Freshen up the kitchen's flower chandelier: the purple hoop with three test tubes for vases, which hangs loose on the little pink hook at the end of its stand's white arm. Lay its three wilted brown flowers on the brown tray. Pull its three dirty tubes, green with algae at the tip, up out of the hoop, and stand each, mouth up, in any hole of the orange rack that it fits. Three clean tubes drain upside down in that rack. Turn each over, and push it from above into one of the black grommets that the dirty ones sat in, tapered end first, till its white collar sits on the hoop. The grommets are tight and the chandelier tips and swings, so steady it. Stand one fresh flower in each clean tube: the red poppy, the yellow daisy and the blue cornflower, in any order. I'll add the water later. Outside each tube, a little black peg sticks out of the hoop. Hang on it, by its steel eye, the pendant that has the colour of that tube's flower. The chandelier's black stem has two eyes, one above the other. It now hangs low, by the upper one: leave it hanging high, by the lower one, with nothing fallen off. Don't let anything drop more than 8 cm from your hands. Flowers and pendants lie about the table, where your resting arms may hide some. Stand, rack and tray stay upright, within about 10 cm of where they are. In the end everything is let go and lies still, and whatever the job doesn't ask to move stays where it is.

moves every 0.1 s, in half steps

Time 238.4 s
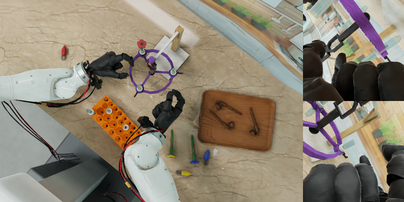C585 R515773284508463593453416471031e524737164 L478781305589499455545500589026e357747278

R497518484503484468500
R497518484505486467500
R500518485505486467500
R498518486504486470500
R500518485503486468500
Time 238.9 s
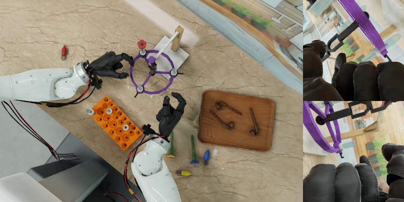C585 R514775281483459590436436459031e524736162 L478781305589499455545500589026e357747278

R498518486505486467500
R500518485505486467500
R500516485503484468500
R500516485505484467500
R502514485505486467500
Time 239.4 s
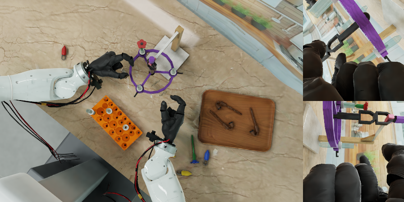C585 R513778277458463583426460445031e524736161 L478781305589499455545500589026e357747278

R500516487505486467500
R500512487506486469500
R502514487505486467500
R500512487505484467500
R502512487505486467500
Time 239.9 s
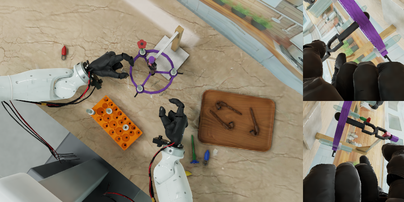C585 R512780274437474574427486433031e524736162 L478781305589499455545500589026e357747278

R502512487506486471500
R503512489505488474500
R504510493503492480500
R504506491503490480500
R499508490503488476500
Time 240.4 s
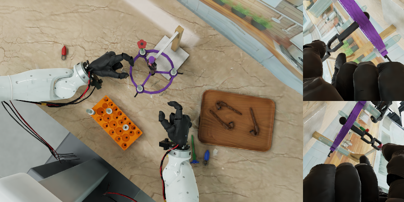C585 R511783271425487565434504425031e524736163 L478781305589499455545500589026e357747278

R504506493505490480500
R503504497504496491500
hold
hold
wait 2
R500506492502492485500
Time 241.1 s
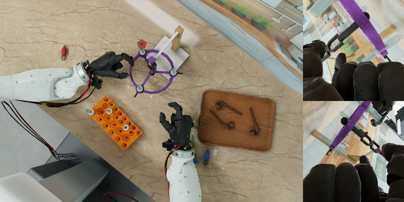C585 R511784270421492561438512422031e524736164 L478781305589499455545500589026e357747278

R500510485504486472500
R506508486506486469500
R504508486506484469500
R504508486506484469500
R506508486508484469500
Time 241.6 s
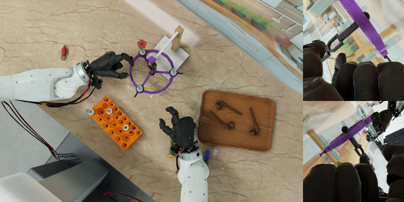C585 R510787265414514548457531415031e524735165 L478781305589499455545500589026e357747278

R506508486508484469500
R507508488506484469500
R507506488506484469500
R506508486507484467500
R504508484507482467500
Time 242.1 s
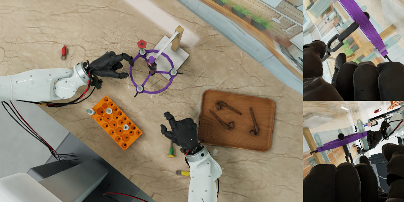C585 R510790260414537535483545412031e525734168 L478781305589499455545500589026e357747278

R504508486508482469500
R506508486508482469500
R506508484506482469500
R506508484506482471500
R508508483508482471500
